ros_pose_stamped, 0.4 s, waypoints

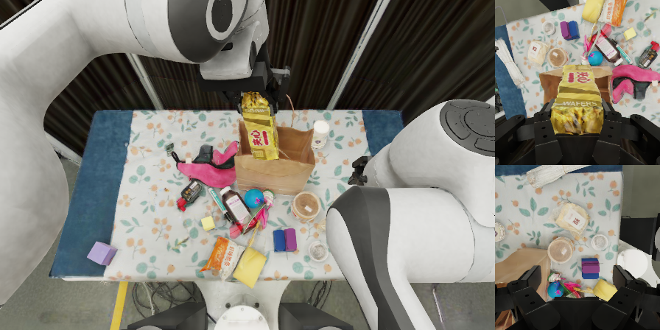R 337 -253 329, 3 -2 -100, -100 0 -3, 85. L 497 -49 442, -9 -19 -98, 14 97 -20, 48. Camera 200 -37 872, 38 1 -92, 0 -100 -2
right_pose: {position: {x: 0.3369, y: -0.2531, z: 0.3293}, orientation: {x: -0.707, y: 0.707, z: -0.016, w: 0.004}}
right_gripper: {position: 0.0850}
left_pose: {position: {x: 0.4970, y: -0.0493, z: 0.4423}, orientation: {x: -0.073, y: -0.992, z: 0.098, w: 0.040}}
left_gripper: {position: 0.0483}

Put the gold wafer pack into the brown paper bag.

left_pose: {position: {x: 0.5170, y: -0.0648, z: 0.4402}, orientation: {x: -0.078, y: -0.993, z: 0.087, w: 0.008}}
left_gripper: {position: 0.0479}
